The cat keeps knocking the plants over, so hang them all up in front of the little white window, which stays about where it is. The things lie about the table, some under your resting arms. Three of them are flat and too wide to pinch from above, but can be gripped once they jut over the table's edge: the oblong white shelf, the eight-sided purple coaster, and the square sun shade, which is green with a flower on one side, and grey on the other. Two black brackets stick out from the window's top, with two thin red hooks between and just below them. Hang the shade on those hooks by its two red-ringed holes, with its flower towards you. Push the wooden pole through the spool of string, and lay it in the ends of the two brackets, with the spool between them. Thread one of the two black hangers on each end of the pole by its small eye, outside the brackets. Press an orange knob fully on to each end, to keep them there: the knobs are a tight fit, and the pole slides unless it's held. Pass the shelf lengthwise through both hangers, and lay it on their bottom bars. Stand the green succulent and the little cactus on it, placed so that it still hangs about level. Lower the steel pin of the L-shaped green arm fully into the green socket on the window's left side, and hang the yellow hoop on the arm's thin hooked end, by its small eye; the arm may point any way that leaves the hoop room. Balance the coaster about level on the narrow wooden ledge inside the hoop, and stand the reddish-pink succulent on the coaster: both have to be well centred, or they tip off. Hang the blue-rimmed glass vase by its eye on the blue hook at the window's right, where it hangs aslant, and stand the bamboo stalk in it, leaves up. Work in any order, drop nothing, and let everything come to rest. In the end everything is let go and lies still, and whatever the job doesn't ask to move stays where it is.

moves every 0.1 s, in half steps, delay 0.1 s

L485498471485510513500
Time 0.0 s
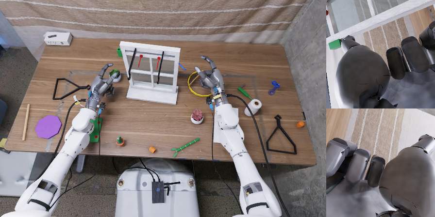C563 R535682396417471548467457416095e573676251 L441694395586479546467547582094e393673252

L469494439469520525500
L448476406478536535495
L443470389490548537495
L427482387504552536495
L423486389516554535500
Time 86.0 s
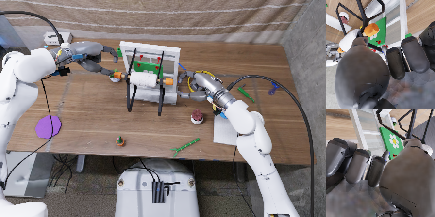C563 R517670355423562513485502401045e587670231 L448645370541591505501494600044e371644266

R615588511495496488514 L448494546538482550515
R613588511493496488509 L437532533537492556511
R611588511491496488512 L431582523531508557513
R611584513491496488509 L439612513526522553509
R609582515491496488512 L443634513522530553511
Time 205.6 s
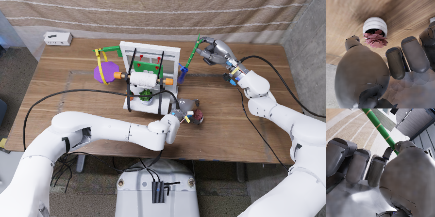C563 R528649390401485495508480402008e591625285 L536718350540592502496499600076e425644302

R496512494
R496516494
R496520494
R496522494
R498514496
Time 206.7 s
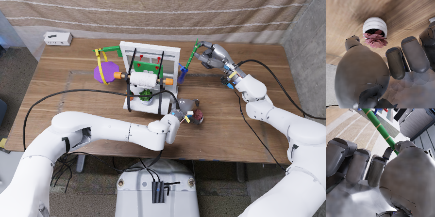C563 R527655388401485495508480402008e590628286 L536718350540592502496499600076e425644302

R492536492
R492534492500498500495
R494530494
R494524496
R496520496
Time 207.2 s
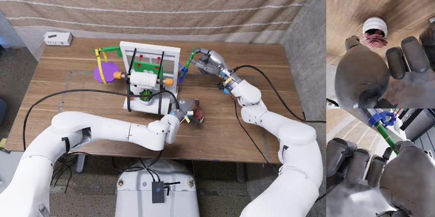C563 R525662387401485494509480402008e586633287 L536718350540592502496499600076e425644302

R496516496
R496516494
R498510496
R498512498
R496512498
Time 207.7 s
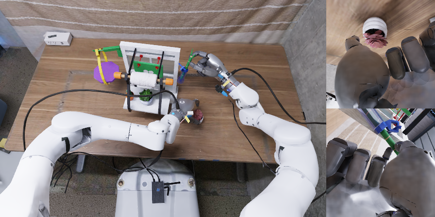C563 R524665386401485495508480402008e585636287 L536718350540592502496499600076e425644302

R496510496
R500506498
hold
hold
hold
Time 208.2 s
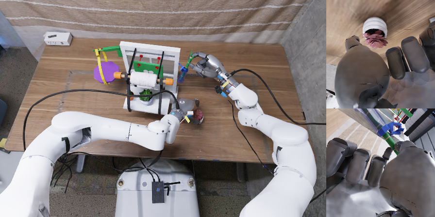C563 R524666386401485495508480402008e584637287 L536718350540592502496499600076e425644302

hold
R500502498500500500514
R500502498500500500510
R500504498500500500521
R502506496500500500515
R502504498500500500508
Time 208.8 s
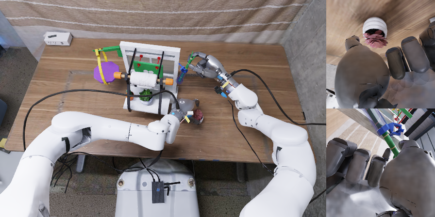C563 R524667386401485494509480402027e584637287 L536718350540592502496499600077e425644302

hold
hold
hold
hold
hold
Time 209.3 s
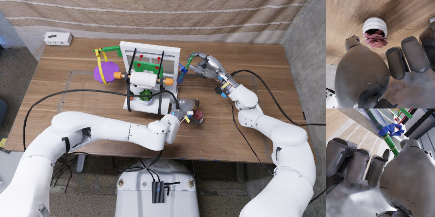C563 R524667385401485494509480402028e584637287 L536718350540592502496499600077e425645301

L502522500
L504544500
L502552496
L502544494
L502536498502500498500
L502532498
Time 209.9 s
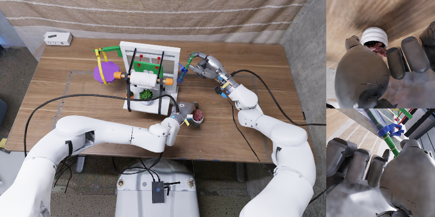C563 R524667385401485494509480402028e584637287 L536727350541591503496499600077e427648300

L502520498500500500484
L506500500500500500484
L508492500500500500460
L506494500500500500460
L504496500500500500460
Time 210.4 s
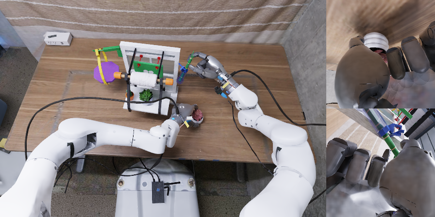C563 R524667385401485494509480402028e584637287 L537729350540592503496499600057e427650299

L504496502500500500460
L502494502500500500460
L502474502
L502454502
L508438502
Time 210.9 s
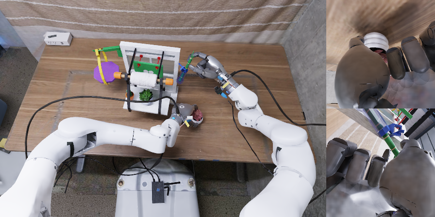C563 R524667385401485494509480402028e584637287 L536726350539592502495500600057e427648300

L508438502
L506460502
L506480502
L502494500
L502496500
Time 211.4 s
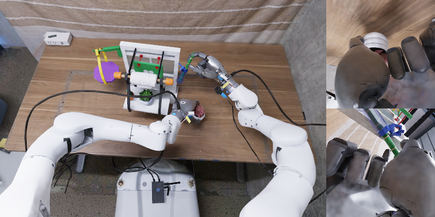C563 R524667385401485494509480402028e584638287 L537719350540592502496499600057e426644302

L504496500
L504496500
L504496500
L504496500
L504496500
L504496500
L502496500
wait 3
R522504501 L503472468502514504490
R546508502 L505446438504530508490
R566512505 L492422416507544512490
R568512505504502498500 L472414413507550514490
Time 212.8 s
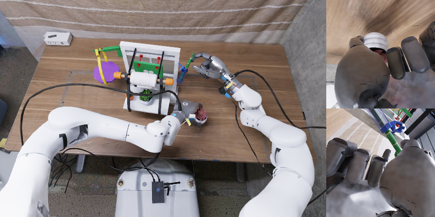C563 R531668385401485494509480403028e583640286 L537710340536593497513498599057e420634304

R562510497510506500524 L442414425507552514490
R556508489516510501524 L421416436507550514490
R557508481512508505533 L394426455507544514490
R561504479508506508523 L384432465505542512490
R575496477500504506530 L371446482503534512490
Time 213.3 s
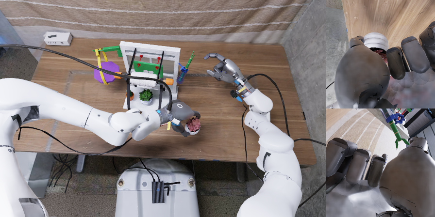C563 R546669382402482496506489401070e580647285 L519691323523596488554497584057e398605303

R583490476494502504520e533500474 L367452492502530510490
R589484478488496497512 L364458502500524508490
R581480480486492491500 L364462510500520506490
R550484492492494492500 L363466526500514506490
R520490501 L363470530498512504490
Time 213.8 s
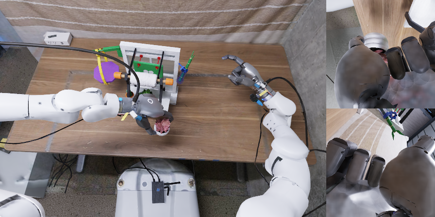C563 R564667377401485494509480402092e585646281 L487680321513598484573501568057e374592283

R498498502e506502494 L366474538500508502490e448522424
Re512500489 L366478542500504502490e461526436
R510490504e514496489 L368480548
R504494502e512494493 L370482554500498500490
Re510494494 L371486560498494500490
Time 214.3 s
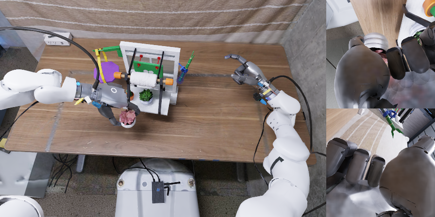C563 R563667377401485494509480402092e585646281 L455675329511598482578503563057e364595269

L371490564498490500490
L375494572500484498490
L377500574500480496490
L384508579498474496490
L388512585496468496490
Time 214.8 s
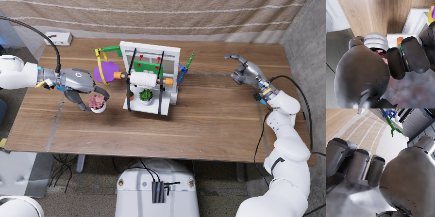C563 R563667377401485494509480402092e585646281 L425674346515597483569502572056e364596270

L398518593496460494490
L402524599498454492490
L417534604496444490490
L429540609496436490490
L449548602494432492490
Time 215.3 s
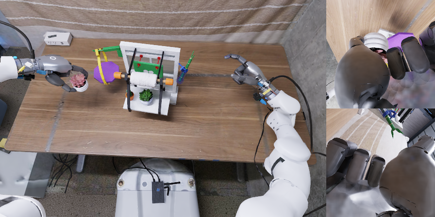C563 R563667377401485494509480402092e585646281 L405678372531595491532498595056e367599275

L468550598494430490490
L493542572496444490490
L504536554498456492490
Re508502492 L507522526498476494490
Re508502492 L506512504498494498490
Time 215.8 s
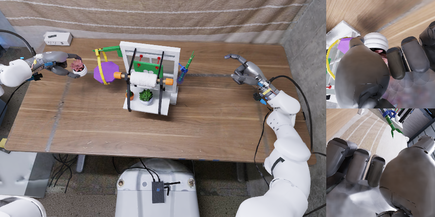C563 R563667377401486493510480403092e585646281 L401685391538592505487500599056e366602274

R506496502 L502506498
hold
Re506496498
Re508494496
Re508494496
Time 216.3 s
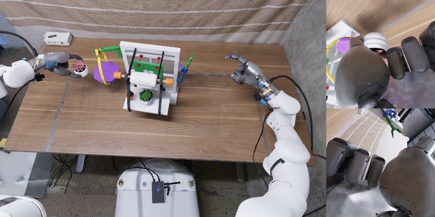C563 R564667377401485494509480402092e585647280 L401686391539592505487501599056e366602275

Re508494496
Re508494496
Re510494496
Re510494496
Re510494496
Re510496494 L514500503
Re510496494 L528500507502500498490
Re510496494 L548498504
Re510496494 L552500504
Re510496494 L556498505
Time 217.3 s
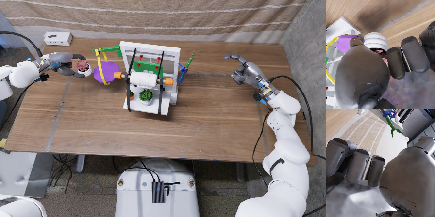C563 R563667377401485493510480402092e585647280 L407687392539592505486500599056e367602276

Re510496494 L558496507
Re510496494 L560494505
Re510494494 L556494505
Re510494496 L540494504
Re510494496 L532494503
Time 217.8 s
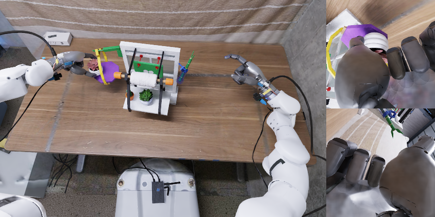C563 R564667377401484494509480402092e585647280 L419687393539592505486500599056e369601279

Re510494494 L528498503
Re510496494 L530496503
Re510496494 L526496501
Re510496494 L520498501
Re510494494 L518498501
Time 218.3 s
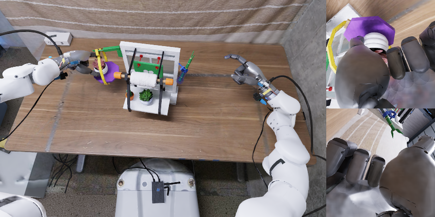C563 R563667377401485493510480402092e585647280 L424687394539592505486500599056e370600281

Re510494496 L520498501
Re510494496 L522500501
Re510494494 L518500501
Re510494494 L510498500
Re510496494 L506498500
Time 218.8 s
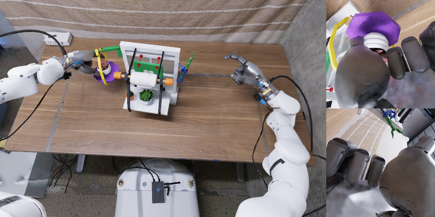C563 R563667377401485493510480403092e585647280 L426687394539592505486500599056e371600282

Re510496494 L506496500
Re510494494 L504496500
Re510494496 L504496500
Re510494494 L504496500
Re510494494 L504496500
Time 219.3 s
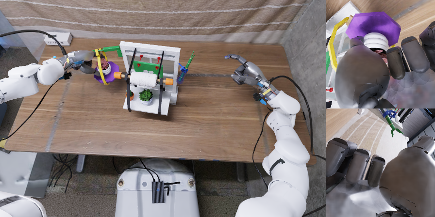C563 R563667377401485494510480403092e585647280 L427687394539592505486500599056e371600282

Re510494494 L504496500
Re510496494 L504498500
Re510496494
Re510494494
Re510494496
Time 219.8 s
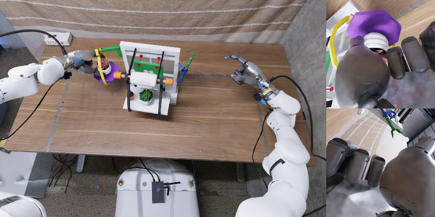C563 R564667377401485494509480402092e585647280 L427687395539592505486500599056e371600282

Re510494496
Re510494494
Re510496494
Re510496494
Re510494494
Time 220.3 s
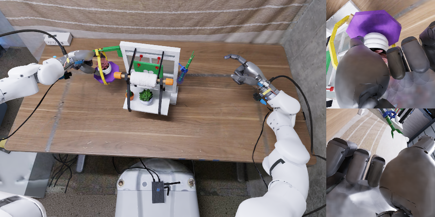C563 R563667377401485493510480402092e585647280 L427687395539592505486500599056e371600282

Re510494496
Re510494494
Re510494494
Re510494494
Re510496494
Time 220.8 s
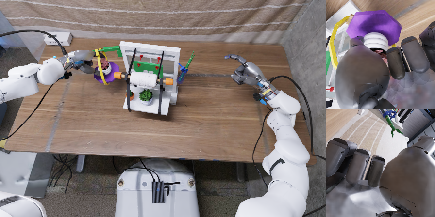C563 R563667377401485493510480403092e585647280 L427687394539592505486500599056e371600282

Re510496494
Re510498492 L502504500498502496490
Re510498492 L502508500498506494490
Re510496494 L496510502498504494490
Re510496494 L492512504498502496490
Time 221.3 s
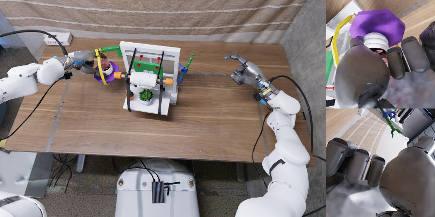C563 R563667377401485494509480402092e585648280 L428688394543590503490502599056e371601283

Re510496494 L494510504
Re510496494 L494512502
Re510496494 L494512498
Re510496494 L494512496
Re510496494 L494512496
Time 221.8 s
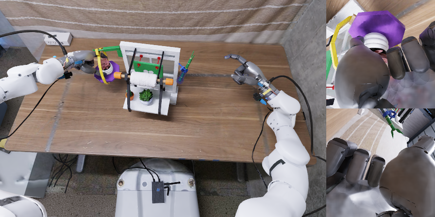C563 R564667377401485494509480402092e585648280 L429688395544590503491501600056e372602284

Re510496494 L494512496
Re510496494 L494512496
Re510496494 L494512496
Re510494494 L494512496
Re510494494 L494512496
Re510494494 L494510496
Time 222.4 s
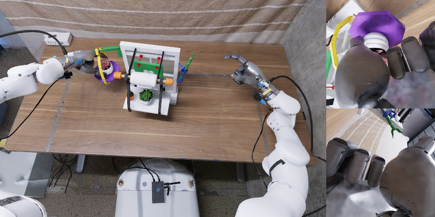C563 R564667377401485494509480403092e585648280 L429688395544590503490501600056e372602284

Re510494494 L494510494
Re510494494 L494510494
Re510494494 L494510494
Re510494494 L494510494
Re510496492 L498506496
Re510498492 L502500500500500500490
Re510498494
Re510496494
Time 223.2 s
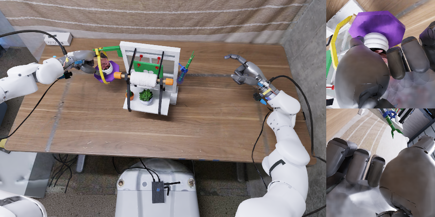C563 R563667377401485494509480402092e585648280 L428688395544590503490501600056e372602284

Re510496494
Re510496494
Re510496494
Re510496494
Re510498492
Re510498492 L500500498
Re510498494 L498502498
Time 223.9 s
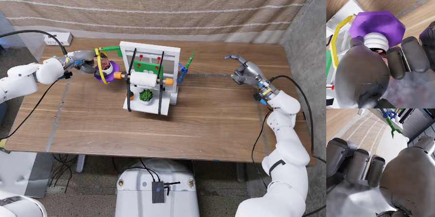C563 R563667377401485493509480402092e585648280 L429688395544590503490501600056e372602284

Re510496494
Re510496494 L496502498500500500514
Re510496494 L496502498
Re510496494 L496504498500500500519
Re510496494 L498496504502500500509
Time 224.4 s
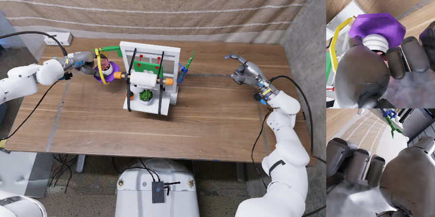C563 R563667377401485494509480402092e585648280 L428690394544590502490503600067e372602284

Re510496494 L500488508502500500505
Re510496494 L500486508
Re510496494 L498486508
Re510496494 L498484510
Re510496494 L498484510
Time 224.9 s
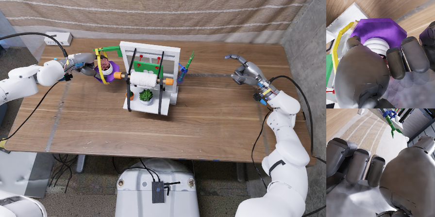C563 R563667377401485494509480402092e585648280 L428691394543590501491503600071e372603284

Re510496494 L498484510
Re510496494 L500484510
Re510496494 L500484510
Re510496494 L500486508
Re510496494 L502490506
